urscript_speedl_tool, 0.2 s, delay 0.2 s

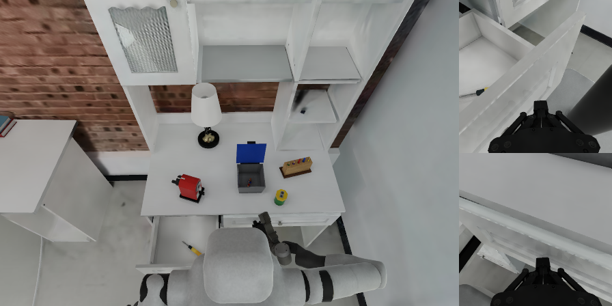R 138 1253 439, -36 57 73, 90 0 44, 0. L -164 1261 195, 64 51 57, 67 0 -74, 0. Camera 1195, 1 82 57, 100 -1 0

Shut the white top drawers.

speedl(in_tool([0.001, 0.001, 0.001, 0.00, 0.00, 0.00]), a=5) # right
rq_move(255) # right
speedl(in_tool([0.057, -0.101, 0.099, 0.27, -0.06, -0.14]), a=5) # left
rq_move(255) # left
